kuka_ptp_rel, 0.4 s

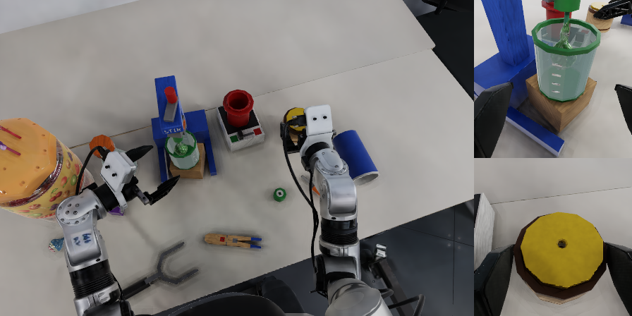R joints -29 -14 -25 -13 7 58 8, 374 -271 60, 89 -13 -45, -16 -99 -5, 68. L joints -45 17 7 16 2 21 -70, 366 38 98, 36 -90 -24, -93 -37 0, 80. Camera 90 -20 680, 37 -14 -92, -35 -94 0

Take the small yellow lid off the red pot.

R: PTP_REL {A1 0.11, A2 -0.05, A3 1.13, A4 2.78, A5 -1.11, A6 -1.81, A7 -0.33}
R: GRIP(43.2)
L: GRIP(80.7)
